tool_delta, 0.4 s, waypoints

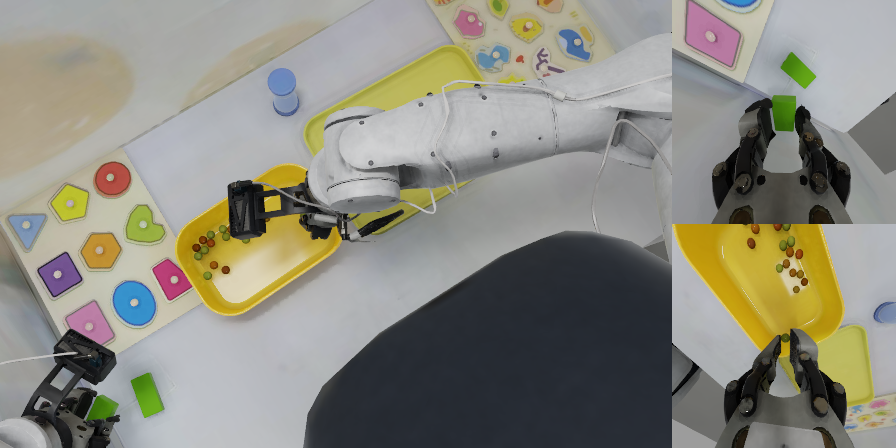R -42 928 191, -29 95 -5, -10 2 100, 11. L -319 943 -82, 15 98 15, 89 -6 -44, 28. Camera 1025, 0 98 19, 100 0 0

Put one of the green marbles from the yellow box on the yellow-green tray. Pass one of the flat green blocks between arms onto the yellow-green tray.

R419523498504521496495 L527513492479509488490
